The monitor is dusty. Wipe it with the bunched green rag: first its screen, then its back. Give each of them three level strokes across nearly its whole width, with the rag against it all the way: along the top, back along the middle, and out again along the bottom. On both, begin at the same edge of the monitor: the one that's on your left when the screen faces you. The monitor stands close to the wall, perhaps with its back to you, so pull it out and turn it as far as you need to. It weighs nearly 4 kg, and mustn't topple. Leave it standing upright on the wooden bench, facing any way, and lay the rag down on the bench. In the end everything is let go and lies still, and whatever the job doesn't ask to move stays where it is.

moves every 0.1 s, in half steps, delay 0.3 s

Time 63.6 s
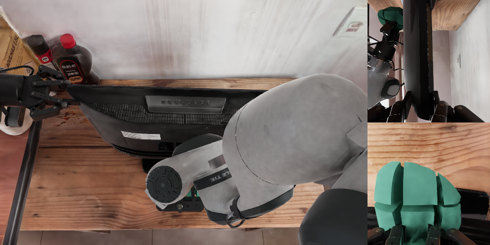C567 R500714302513594532401512504030e545555255 L439650331598521502499497600037e412553255

R383498505500498502490 L501500496
R386500510499500504490 L501500496
R388500514 L501500496
R387498518501498504490 L501500496
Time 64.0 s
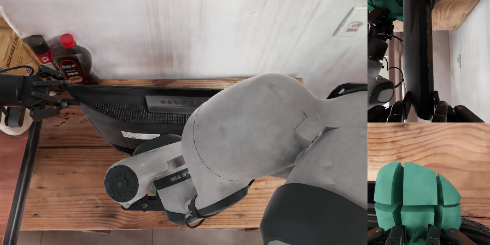C567 R477714303510594533400509504030e538560260 L439650331598521502499497600037e412553255

R384496524 L501500496
R387496530499500504490 L501500496
R388496535 L501500496
R430480495 L501500496
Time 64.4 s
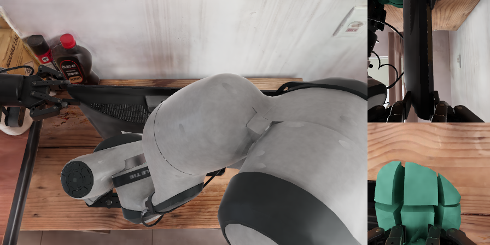C567 R454714306507594533400506504030e529568265 L439650331598521502499497600037e412553255

R477468447 L501500496
R502472445 L501500496
R500486476 L501500496
R496504501 L501500496
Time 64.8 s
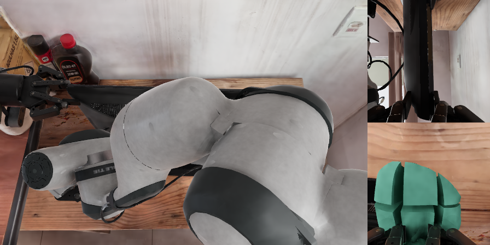C567 R437713307506594532400505505030e522576267 L439650331598521502499497600037e412553255

R495504495 L501500496
R492498488 L501500496
R492496490 L501500496
R499498496 L501500496
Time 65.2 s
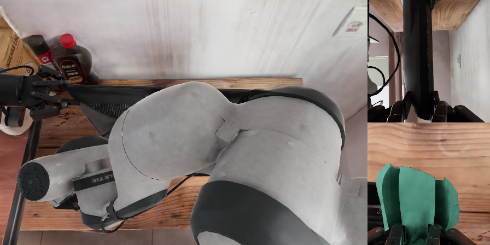C567 R438711304506594532400505505030e523572265 L439650331598521502499497600037e412553255

L501500496
L501500496
L501500496
L501500496
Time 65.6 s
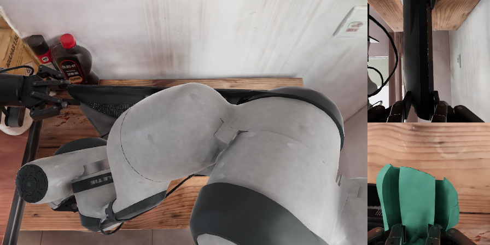C567 R437711303506594532400505504030e523573265 L439650331598521502499497600037e412553255

L501500496
L501500496
R495516481491498503490 L500500498
R490532464481498505490 L502500500
R485556448469496505490 L502500502
R483564448462496505490 L501500504
R486562463467498504490
R491556482475498504490
R493544495485498503490
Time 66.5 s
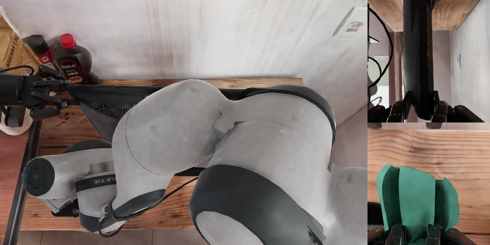C567 R436718294503599516400503502030e523577269 L439650331598521502499497600037e412553255

R493538495491498503490
R496528499
R496522501
R495518503
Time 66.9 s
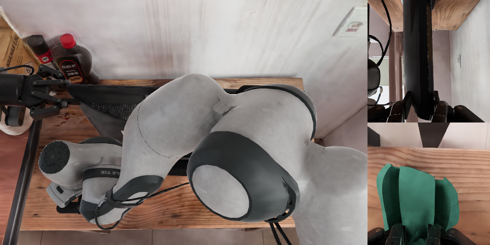C567 R435729290500600500400500500030e523587277 L439650331598521501499497600037e412554256

R498514502
R498508502
R498504502
R498504502
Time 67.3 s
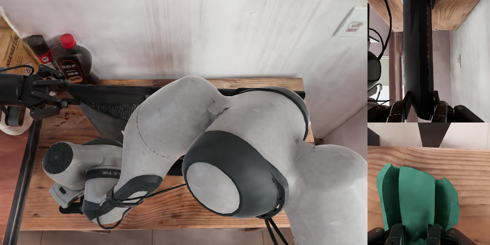C567 R434733289500600499400500500030e522589278 L439650331598521501499497600037e412554256

R498504502
hold
hold
hold
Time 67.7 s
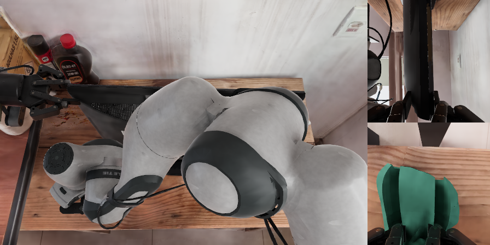C567 R434734290500600499400500500030e522590278 L439650331598521501499497600037e412554256

hold
R500498500500500500523 L502500502498500500535
R500498500500500500523 L502498502498500500535
R500498500500500500523 L502500502498500500535
R500500500500500500515 L494512497499502504527
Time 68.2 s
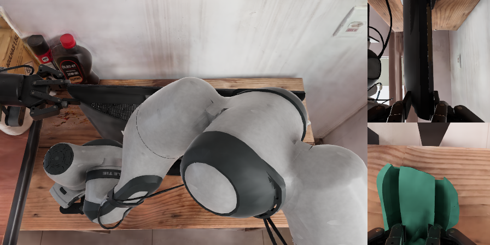C567 R434734290500600500400500500030e522590278 L439650331598521501499497600037e412554256

R500472500500500500505 L469506494500502502518
R500446500 L450496497500500500508
R504416499 L429490497
R507408497 L426490495
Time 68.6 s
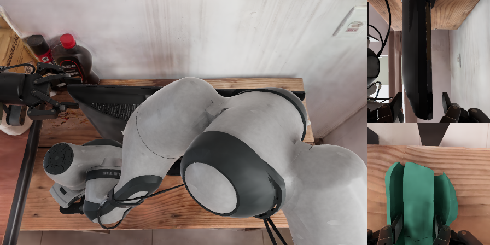C567 R434733290500600500400500500054e522589278 L439649332598520501499497600068e412554256

R507428495 L442492496
R507448495 L456494498
R505480495 L480500498
R504496499 L492504499
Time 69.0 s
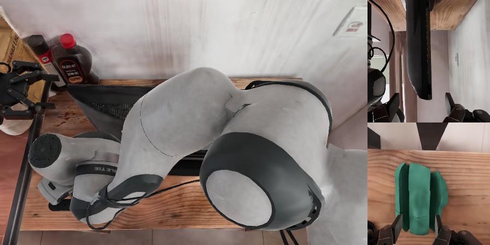C567 R433717290500600500400500500054e527580275 L426647332598520502498497600072e408555257

R502502498 L499506496
L499504496
L498502498
hold
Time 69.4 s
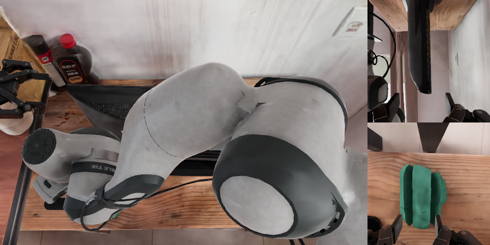C567 R434713290500600500400500500054e529577273 L422646332598520502499497600072e407556259

hold
hold
hold
hold
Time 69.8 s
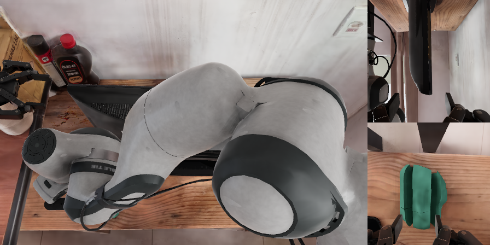C567 R434713290500600500400500500054e529577273 L422646331598520501499498600072e407556259

hold
hold
hold
hold
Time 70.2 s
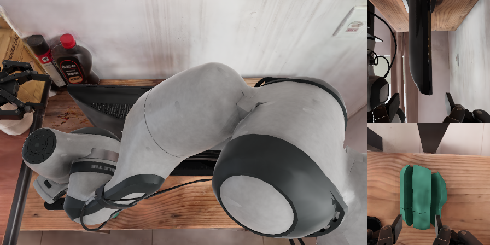C567 R434713290500600500400500500054e529577273 L422646331598520501499498600072e407556259

hold
hold
hold
hold
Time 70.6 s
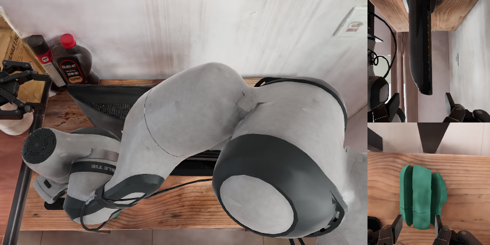C567 R434713290500600500400500500054e529577273 L422646331598520501499498600072e407556259

done
